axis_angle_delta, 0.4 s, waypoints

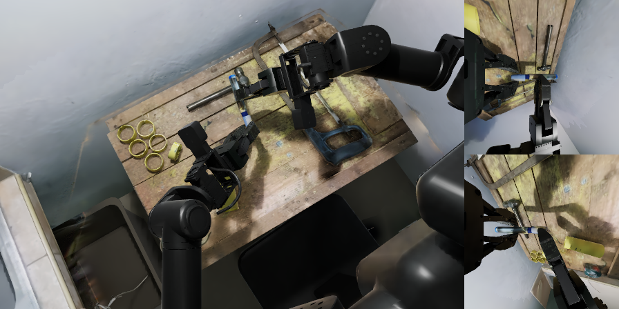R 501 26 133, 40 46 -79, 10 84 54, 19. L 425 51 115, 42 -73 -54, -33 -68 65, 24. Camera 189 254 966, 22 -14 -96, -55 -84 0

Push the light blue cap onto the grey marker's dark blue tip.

right position: 0.0 0.0 0.0; rotation: 0.55 0.68 0.48 0.2; gripper: 0.0
left position: 3.6 -0.7 0.8; rotation: 0.53 -0.58 0.62 0.4; gripper: 0.0
